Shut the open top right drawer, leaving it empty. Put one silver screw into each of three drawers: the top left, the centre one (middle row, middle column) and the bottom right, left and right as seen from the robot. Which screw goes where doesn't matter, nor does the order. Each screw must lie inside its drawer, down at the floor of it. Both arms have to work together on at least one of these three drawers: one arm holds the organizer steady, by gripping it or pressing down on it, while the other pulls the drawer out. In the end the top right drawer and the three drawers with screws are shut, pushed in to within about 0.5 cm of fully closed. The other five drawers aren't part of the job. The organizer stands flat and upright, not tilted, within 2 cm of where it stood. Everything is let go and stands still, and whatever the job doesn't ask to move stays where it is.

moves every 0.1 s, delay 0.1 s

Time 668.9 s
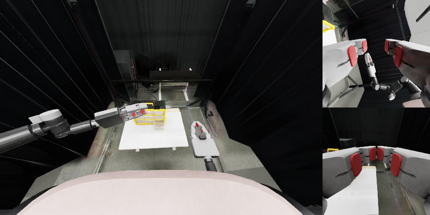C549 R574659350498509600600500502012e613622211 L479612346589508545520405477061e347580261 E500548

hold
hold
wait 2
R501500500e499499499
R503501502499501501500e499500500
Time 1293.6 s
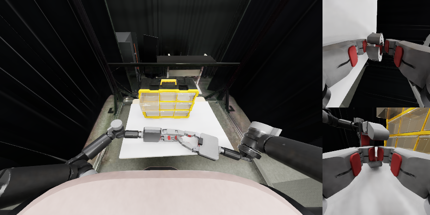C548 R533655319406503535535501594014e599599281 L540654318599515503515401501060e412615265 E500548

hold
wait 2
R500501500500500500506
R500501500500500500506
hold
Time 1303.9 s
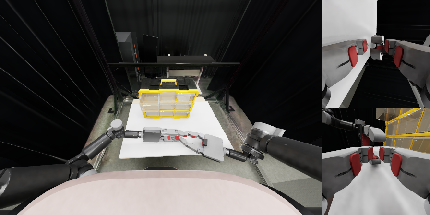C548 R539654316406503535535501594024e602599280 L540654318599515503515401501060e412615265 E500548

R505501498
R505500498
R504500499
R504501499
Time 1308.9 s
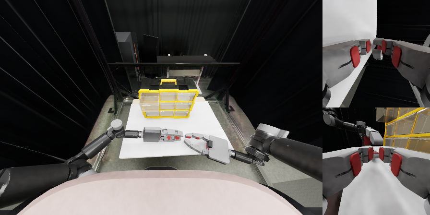C548 R546654314406503535535501594024e607601279 L540654318599515503515401501041e411614266 E500548

hold
hold
L500501500500500500495
L499501500500500500495
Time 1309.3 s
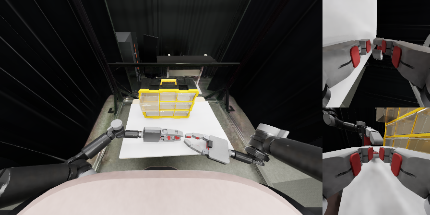C548 R546654314406503535535501594024e607601279 L540654318599515503515401501038e411614266 E500548

hold
hold
hold
L501501500500500500494
L500501500500500500494
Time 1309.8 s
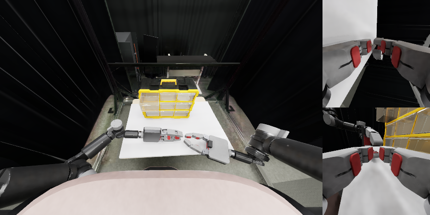C548 R546654314406503535535501594024e607601279 L540654318599515503515401501032e411614266 E500548

hold
hold
hold
hold
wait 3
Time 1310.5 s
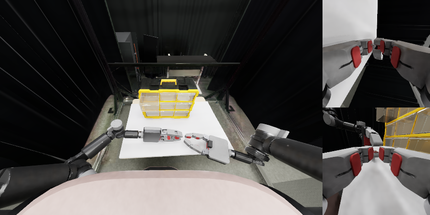C548 R546654314406503535535501594024e607601279 L539654318599515503515401501030e411614266 E500548

hold
hold
L500500500500500500491
L500500500500500500491
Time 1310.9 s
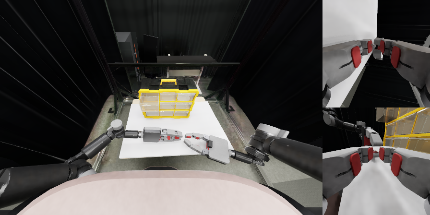C548 R546654314406503535535501594024e607601279 L539654318599515503515401501026e411614266 E500548

hold
hold
hold
hold
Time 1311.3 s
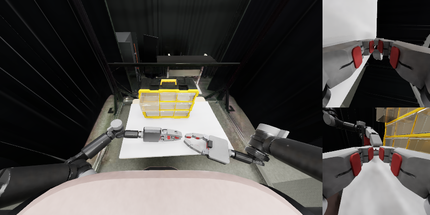C548 R546654314406503535535501594024e607601279 L540654318599515503515401501021e411614266 E500548

hold
hold
hold
hold
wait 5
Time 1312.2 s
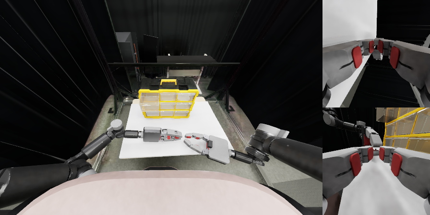C548 R546654314406503535535501594024e607601279 L540654318599515503515401501021e411614266 E500548

hold
hold
hold
hold
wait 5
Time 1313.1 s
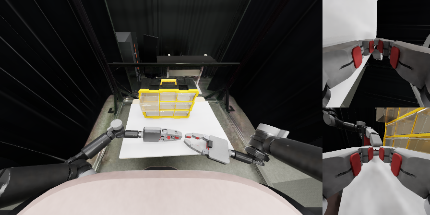C548 R546654314406503535535501594023e607601279 L540654318599515503515401501021e411614266 E500548

hold
hold
hold
hold
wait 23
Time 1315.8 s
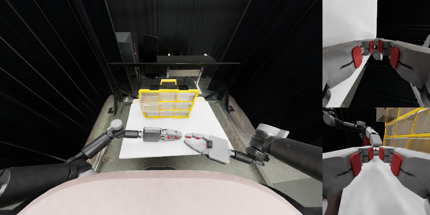C548 R546654314406503535535501594024e607601279 L540654318599515503515401501021e411614266 E500548

hold
hold
hold
hold
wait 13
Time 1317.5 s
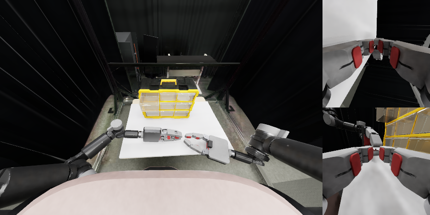C548 R546654314406503535535501594024e607601279 L540654318599515503515401501021e411614266 E500548

hold
hold
hold
hold
hold
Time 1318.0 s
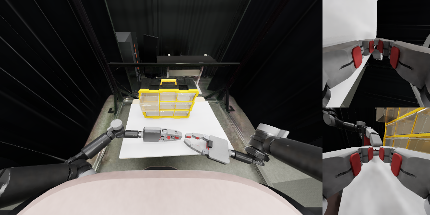C548 R546654314406503535535501594024e607601279 L540654318599515503515401501021e411614266 E500548

hold
hold
hold
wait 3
L500501500500501499489
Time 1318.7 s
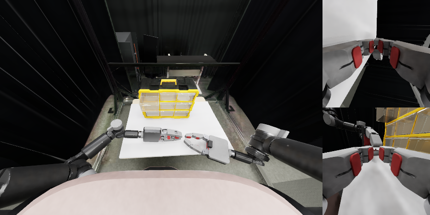C548 R546654314406503535535501594024e607601279 L540654318599515503515401501021e411614266 E500548

L500501500500501499489
L501499502
hold
hold
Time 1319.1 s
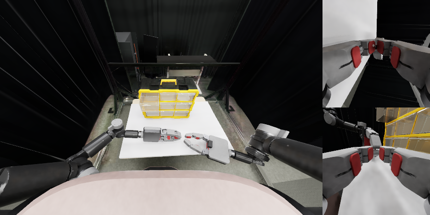C548 R546654314406503535535501594024e607601279 L539654318599515503515401501011e412613267 E500548

hold
hold
hold
hold
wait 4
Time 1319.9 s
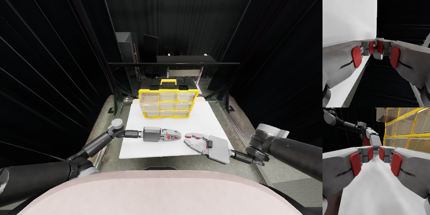C548 R546654314406503535535501594024e607601279 L539654318599515503515401501011e412613268 E500548

hold
hold
hold
hold
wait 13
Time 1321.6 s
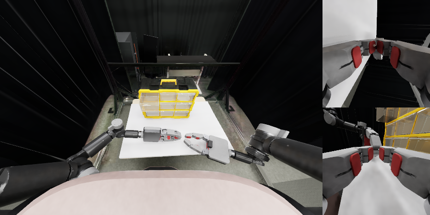C548 R546654314406503535535501594023e607601279 L539654318599515503515401501011e412613268 E500548

hold
hold
hold
hold
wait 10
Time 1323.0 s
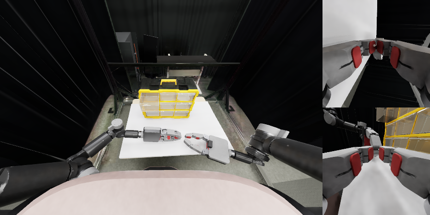C548 R546654314406503535535501594024e607601279 L539654318599515503515401501011e412613268 E500548

hold
hold
hold
hold
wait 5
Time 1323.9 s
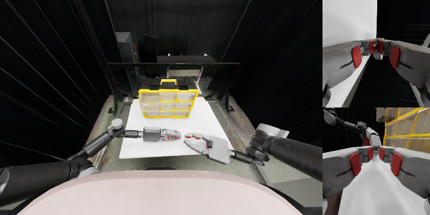C548 R546654314406503535535501594024e607601279 L539654318599515503515401501011e412613268 E500548

hold
hold
hold
hold
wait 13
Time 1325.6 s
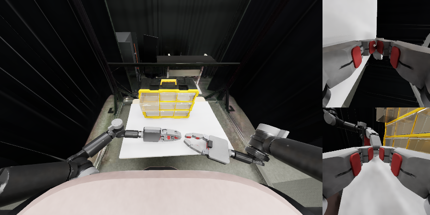C548 R546654314406503535535501594024e607601279 L539654318599515503515401501011e412613268 E500548

hold
hold
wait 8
R500494500e500494500 L500493500e499494499
R500487500e500487500 L500486500e499487499
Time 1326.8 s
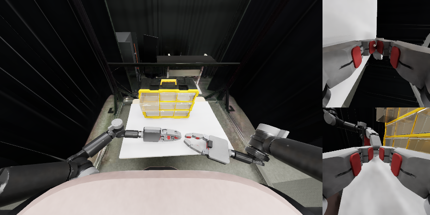C548 R546653314406503535535501594024e607600279 L539654318599515502514401501011e412613268 E500548

R500482500e500482500 L500482499e500482499
R500482500e501481500 L500482500e500482499
R500482500e500482500 L500482500e500482500
R500482500e500482500 L500482500e500482500
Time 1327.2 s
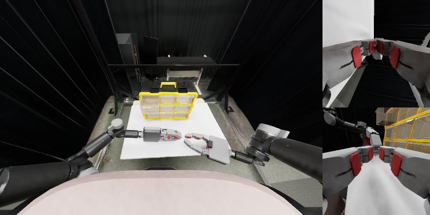C549 R544653314406503535535501594023e605600280 L537653319599514503514401501011e410613268 E500548

R500481500e500481500 L500482500e500481500
R500482500e500482500 L500482500e500482500
R500482500e500482500 L500482500e500482500
R500482500e500482500 L500482500e500482500
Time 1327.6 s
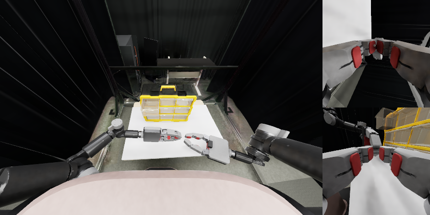C549 R545653315406503535535501594024e606600280 L538653319599514503514401501011e410613269 E500548

R500482500e500482500 L499482500e500482500
R500482500e500482500 L500482500e500482500
R500482500e500482500 L500482500e500482500
R500482500e500482500 L500482500e500482500
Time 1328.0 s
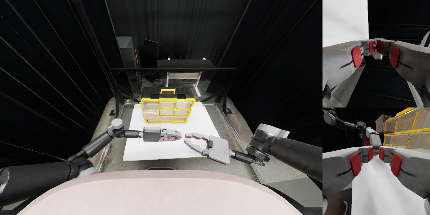C549 R546652310406503534534501594024e607599276 L539652314599514503514401501011e412612263 E500548

R500481500e500481500 L500481500e500481500
R500481500e500481500 L500482500e500481500
R500482500e500482500 L500482500e500482500
R500482500e500482500 L500482500e500482500
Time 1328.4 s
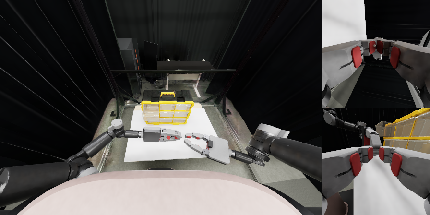C549 R541649312407503536536501593024e601597277 L534650317599514502514401501011e406609267 E500548

R500482500e500482500 L500482500e500482500
R500486500e500486500 L500486500e500486500
R500493500e500493500 L500493500e500493500
R500498499e500498500 L500498500e500498500
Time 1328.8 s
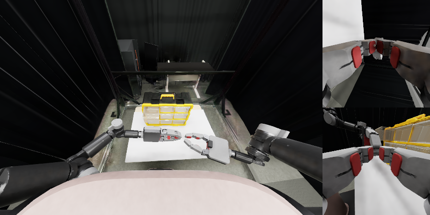C549 R545654313406503534534501594024e606602278 L538655317599514503514401501011e411614265 E500548

Re500499500 Le500499500
Re500499500 Le500499500
Re500499500 Le500499500
hold
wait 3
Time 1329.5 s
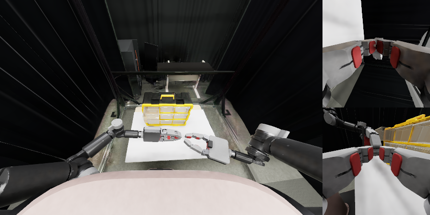C549 R545655312406503534534501594024e606602278 L538655317599514503514401501011e411614265 E500548

hold
hold
hold
hold
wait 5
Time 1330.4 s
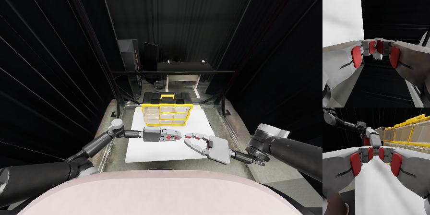C549 R545655312406503534534501594023e606602278 L538655317599514503514401501011e411614265 E500548

hold
hold
hold
hold
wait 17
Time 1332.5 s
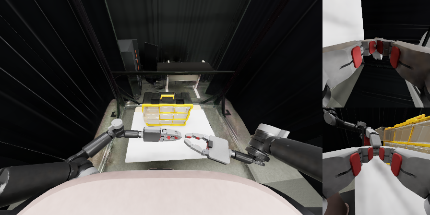C549 R545655312406503534534501594024e606602278 L538655317599514503514401501011e411614265 E500548

hold
hold
hold
hold
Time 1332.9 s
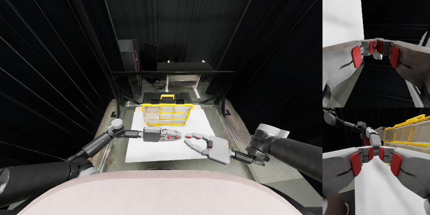C549 R545655312406503534534501594024e606602278 L538655317599514503514401501011e411614265 E500548

hold
hold
hold
hold
hold
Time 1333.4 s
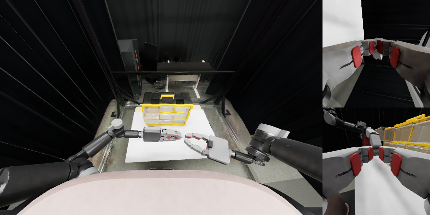C549 R545655312406503534534501594024e606602278 L538655317599514503514401501011e411614265 E500548

hold
hold
hold
hold
hold
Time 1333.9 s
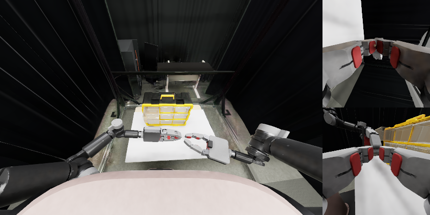C549 R545655312406503534534501594023e606602278 L538655317599514503514401501011e411614265 E500548

hold
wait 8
L500499500
L500498500
L499497500
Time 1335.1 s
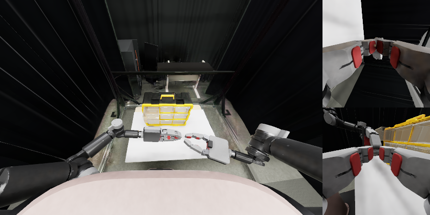C549 R545655312406503534534501594024e606602278 L538654317599514503514401501011e410615265 E500548

L498496500
L497495500500499501500
L496494500
L496493499
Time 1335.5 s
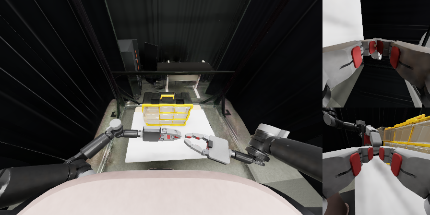C549 R545655312406503534534501594024e606602278 L537652317599515504514401501011e409616263 E500548

L495491500
L494490500500499501500
L494491500
L493491499500499501500
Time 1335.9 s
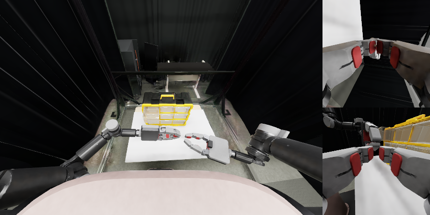C549 R545655312406503534534501594024e606602278 L535648317599515505515401502011e405617261 E500548

L493489500
L493489500500499501500
L492489501
L495494500
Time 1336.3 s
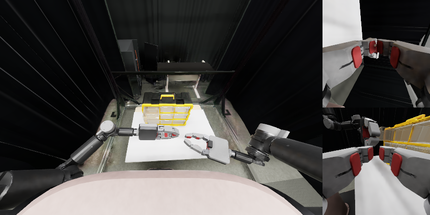C549 R545655312406503534534501594024e606602278 L532644317598516506516401503011e401619259 E500548

L495494501500499501500
L493490501
L494492500
L493492501500499501500
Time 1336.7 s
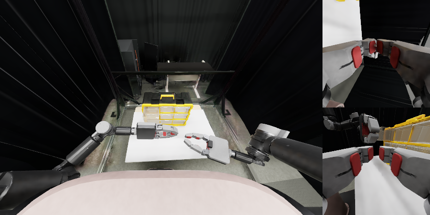C549 R545655312406503534534501594024e606602278 L530641318598517507517402503011e398619258 E500548

L492490501
L493491500500500501500
L493491501500499502500
L492490502
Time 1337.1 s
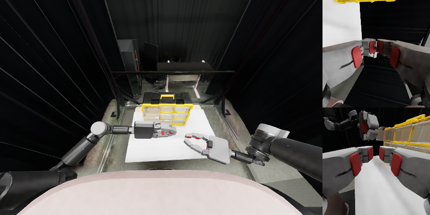C549 R545655312406503534534501594024e606602278 L527637318598519508519402504011e395619257 E500548

L491491502
L491490503500499501500
L490490503
L490490502500499501500
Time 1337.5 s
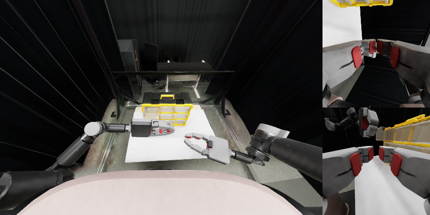C549 R545655312406503534534501594024e606602278 L523633319597520509520402503011e392618257 E500548

L493493502
L494493503500499501500
L491491504
L490490504501499501500
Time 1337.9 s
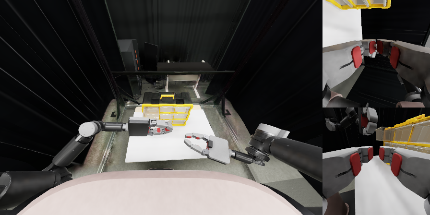C549 R545655312406503534534501594024e606602278 L520630319597522510521402504011e389618257 E500548

L491491504500498502500
L491492504
L490492505
L489491506500499501500
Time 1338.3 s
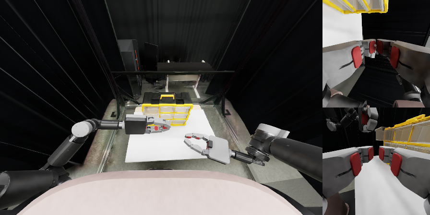C549 R545655312406503534534501594024e606602278 L515626321596524512523403505011e386617258 E500548

L490491506500498502500
L492492505
L491493505500499501500
L490493507
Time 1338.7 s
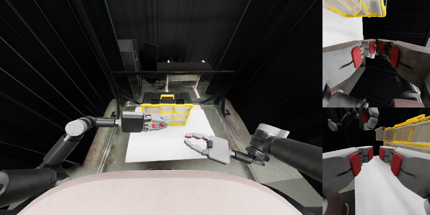C549 R545655312406503534534501594024e606602278 L512624323596525514525403505011e384615259 E500548

L490492508500499502500
L489492508500498502500
L490492508e498497502
L493495506
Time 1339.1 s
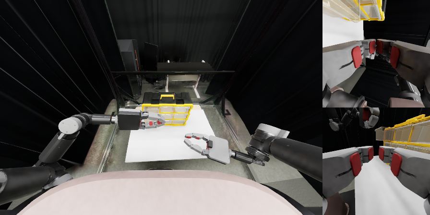C549 R545655312406503534534501594024e606602278 L507621327595528516527404506011e382613261 E500548

L493496507500499501500
L492496509500498502500
L491495510
L491495510500499501500
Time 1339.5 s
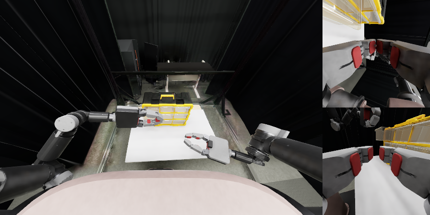C549 R545655312406503534534501594024e606602278 L504619329594529517528404507011e381612262 E500548

L490495511500498502500
L493496507
L494498508500499501500
L493499511500499501500
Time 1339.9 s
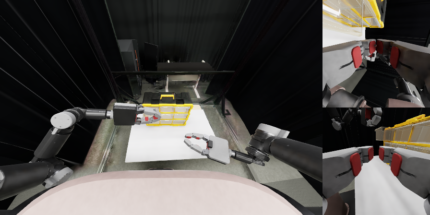C549 R545655312406503534534501594024e606602278 L501618333593531519530405508011e380610265 E500548

L493498513500498502500
L493498512
L493499511500499501500
L494499509
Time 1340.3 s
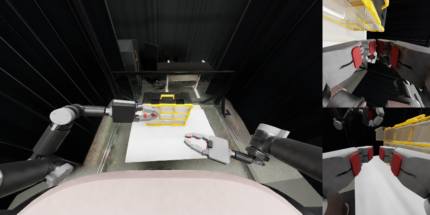C549 R545655312406503534534501594024e606602278 L498617338592533521532406509011e379608267 E500548

L496499508500499501500
L497500508
L497500508
L496500508
